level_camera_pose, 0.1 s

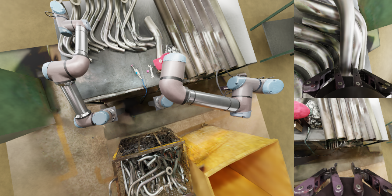R 724 641 146, 22 96 19, 96 -25 14, 52. L -674 920 744, -32 93 17, -93 -35 14, 39. Camera 992, 11 99 8, 99 -11 0
R681660287522596519596475514052 L331730436468593517407465514039

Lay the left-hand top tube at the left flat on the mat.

L335715435467593518407465513000
